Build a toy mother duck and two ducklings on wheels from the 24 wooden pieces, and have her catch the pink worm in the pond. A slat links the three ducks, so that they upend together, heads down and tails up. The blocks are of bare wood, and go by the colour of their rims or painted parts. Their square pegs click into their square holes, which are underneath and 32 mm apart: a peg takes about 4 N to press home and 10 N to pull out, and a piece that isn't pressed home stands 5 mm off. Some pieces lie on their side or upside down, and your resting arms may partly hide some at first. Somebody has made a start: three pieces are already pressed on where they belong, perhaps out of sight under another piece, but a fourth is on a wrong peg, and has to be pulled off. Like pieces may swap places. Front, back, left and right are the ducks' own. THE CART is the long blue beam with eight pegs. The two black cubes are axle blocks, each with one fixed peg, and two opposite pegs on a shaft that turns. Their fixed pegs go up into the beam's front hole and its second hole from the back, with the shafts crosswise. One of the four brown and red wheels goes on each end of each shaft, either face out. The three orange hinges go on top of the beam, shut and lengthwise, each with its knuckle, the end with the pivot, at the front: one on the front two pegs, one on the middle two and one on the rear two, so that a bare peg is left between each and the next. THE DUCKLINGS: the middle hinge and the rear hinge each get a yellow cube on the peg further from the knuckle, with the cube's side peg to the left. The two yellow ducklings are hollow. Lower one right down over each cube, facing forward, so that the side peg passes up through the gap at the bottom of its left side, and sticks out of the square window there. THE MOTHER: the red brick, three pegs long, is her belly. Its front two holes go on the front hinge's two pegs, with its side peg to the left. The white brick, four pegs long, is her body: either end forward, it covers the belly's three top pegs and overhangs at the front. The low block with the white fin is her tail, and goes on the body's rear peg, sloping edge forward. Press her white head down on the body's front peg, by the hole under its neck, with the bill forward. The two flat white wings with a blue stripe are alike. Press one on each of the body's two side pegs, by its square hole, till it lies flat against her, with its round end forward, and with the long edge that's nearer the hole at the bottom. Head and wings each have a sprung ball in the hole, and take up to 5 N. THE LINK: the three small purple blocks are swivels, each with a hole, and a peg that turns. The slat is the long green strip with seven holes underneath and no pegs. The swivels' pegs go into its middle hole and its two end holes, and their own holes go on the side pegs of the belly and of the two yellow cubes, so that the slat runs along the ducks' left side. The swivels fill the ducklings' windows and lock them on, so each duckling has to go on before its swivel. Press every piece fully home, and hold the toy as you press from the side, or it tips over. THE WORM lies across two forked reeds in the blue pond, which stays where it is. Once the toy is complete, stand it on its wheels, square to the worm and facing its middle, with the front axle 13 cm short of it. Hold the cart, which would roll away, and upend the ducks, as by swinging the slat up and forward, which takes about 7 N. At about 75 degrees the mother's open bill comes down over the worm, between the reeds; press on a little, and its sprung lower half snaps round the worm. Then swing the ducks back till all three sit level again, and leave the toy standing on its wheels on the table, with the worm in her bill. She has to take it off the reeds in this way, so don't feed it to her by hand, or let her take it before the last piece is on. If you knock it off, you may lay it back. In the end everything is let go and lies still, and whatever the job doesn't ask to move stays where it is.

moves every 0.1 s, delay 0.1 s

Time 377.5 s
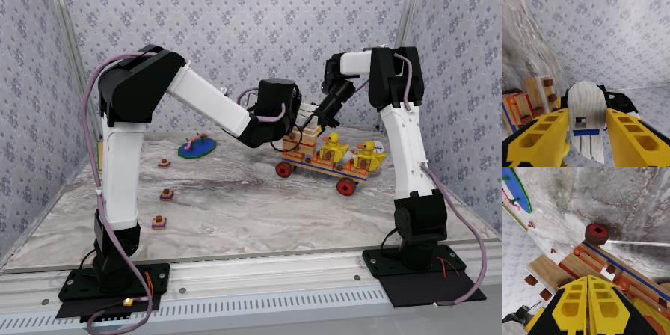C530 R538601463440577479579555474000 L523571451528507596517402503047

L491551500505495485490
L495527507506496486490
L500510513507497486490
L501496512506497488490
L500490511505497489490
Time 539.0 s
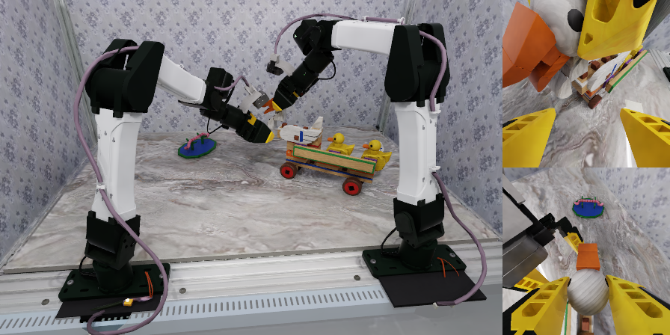C530 R518576467446579529546499589047 L510592457584549523531492405087

R502501496 L498498505506498500500
R502499496 L498497504505498500500
R502499497 L499495503504499499500
R502499497 L499494503503499499500
R502499497 L499494502
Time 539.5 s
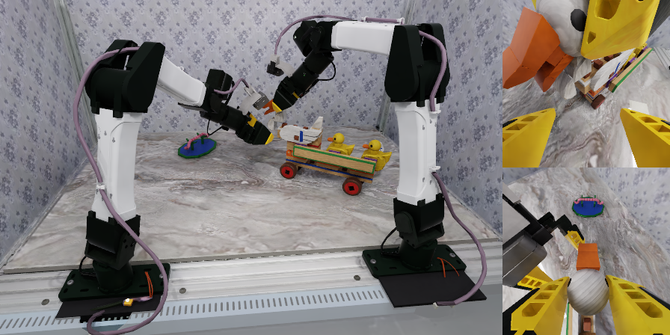C530 R518577467446579528547500588047 L510593458584548526532496405087

R502499497 L499497501
R501499497
R501499497 L499502499
R501498498 L499502499
R501498499 L500502499
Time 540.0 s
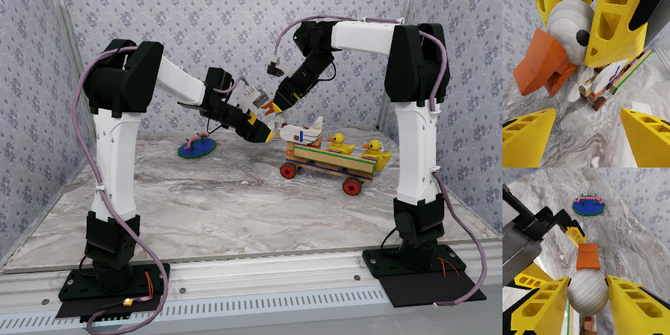C530 R518577466446580527547501588047 L510591459584547528532498405087

R500498499
hold
hold
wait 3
R505502498
R511503496501500501490
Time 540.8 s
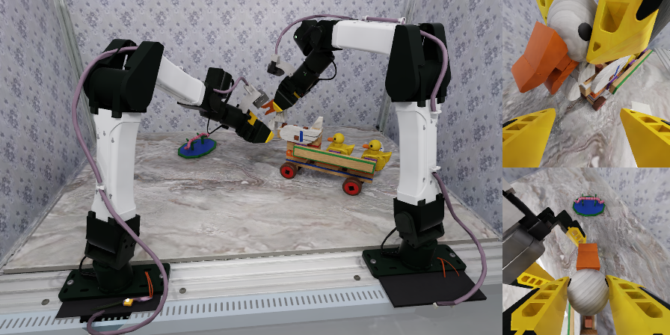C530 R518577466446580528547501588047 L510591459584547528532498405087

R510503497
R505498502502499502490
R499498505503498502490
R496499505502498502490
R496499505502498502490
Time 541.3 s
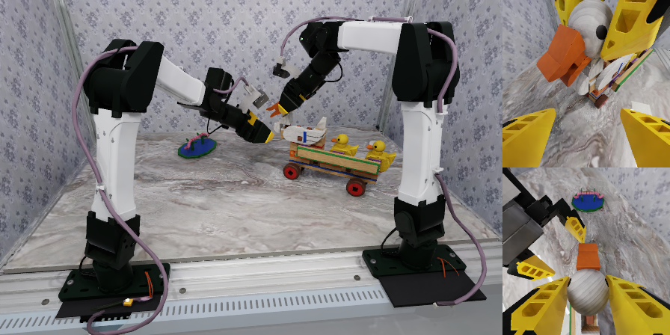C530 R522578464447580527549502587047 L510591459584547528532498405087

R496499505502498502490
R496499505502498502490
R496499505502498502490
R497500504
R498501503
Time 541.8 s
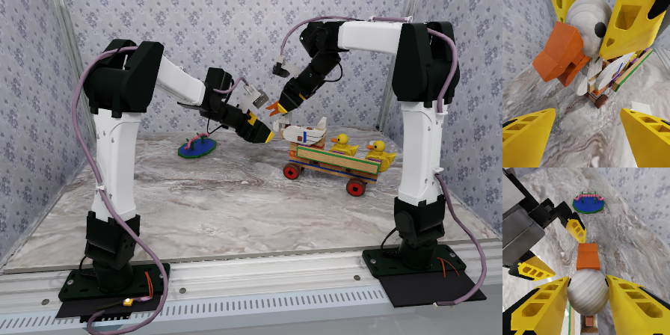C530 R521577464446579528548502588047 L510591459584547528532498405087

R499502502
R499503501
R500503501
R500503501
R500503500
R500503500
R500503500
R500503500
R500503500
R500503500
R500503500
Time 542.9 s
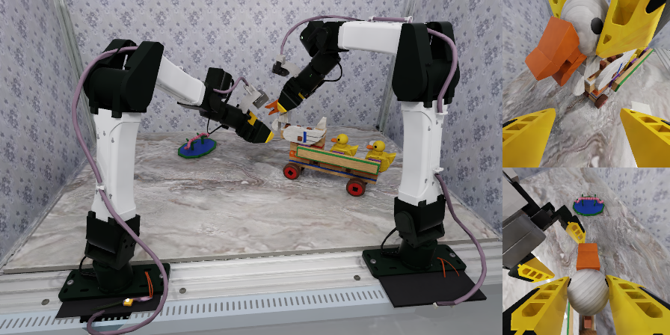C530 R521577465445578528547501588047 L510592459584547528532498405087

hold
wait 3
R503501499
R505501497
R508501496
R508501495
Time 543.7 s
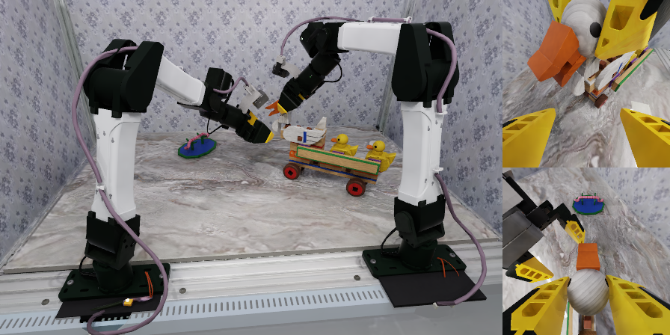C530 R522578465445579528547502588047 L510592459584547527532498405087

R505497495
R504496495
R505497495
R505497495
R505497495
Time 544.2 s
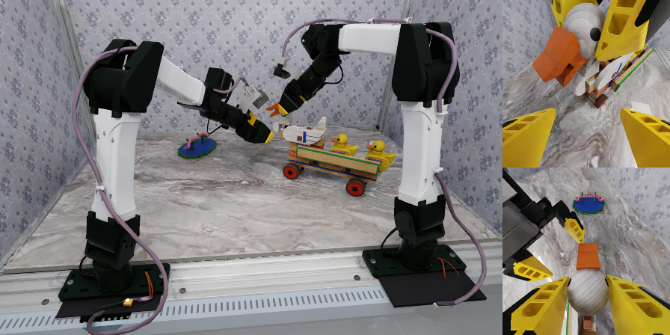C530 R522579465444578527547503588047 L510592459584547527532498405087

R505497495
R504497496
R503497497
R502497498
R502497498
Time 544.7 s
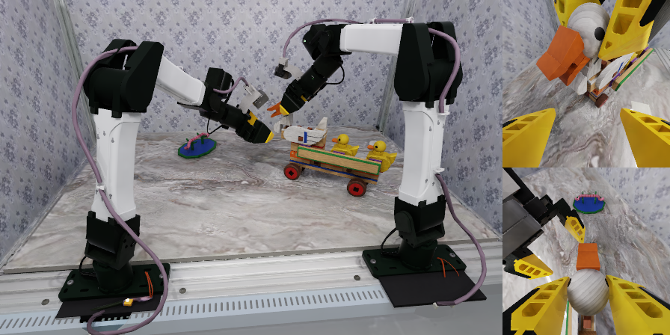C530 R523579464444578527547502588047 L510592459584547527532498405087

R502497498
R501497498
R501497499
R500498500
hold
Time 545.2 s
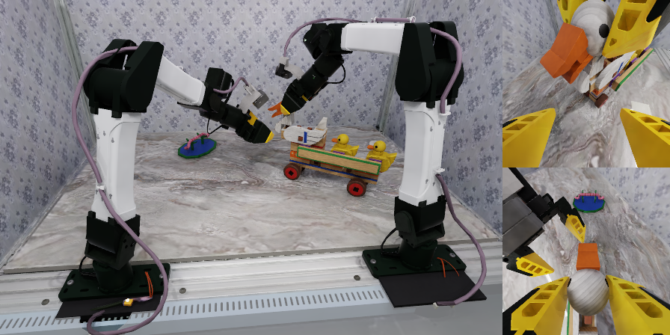C530 R523578463445579527547502588047 L510592459584547527532498405087

hold
hold
R500500501
R501501501501500499490
hold
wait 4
